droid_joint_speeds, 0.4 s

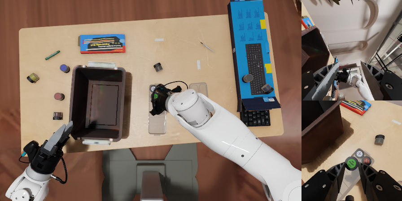R joints -4 -63 -22 -75 104 39 -3, 523 -17 89, 24 38 -89, 67 -73 -13, 31. L joints 118 -60 -112 -109 -117 39 -13, 417 273 263, 85 -52 13, -17 -3 98, 53. Camera 444 18 875, 9 -1 -100, 0 -100 1

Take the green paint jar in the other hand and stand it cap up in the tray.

[0.04, -0.17, -0.04, 0.00, 0.09, 0.16, -0.34, 1.00, 0.01, 0.01, 0.00, 0.00, -0.01, -0.01, 0.00, 0.35]
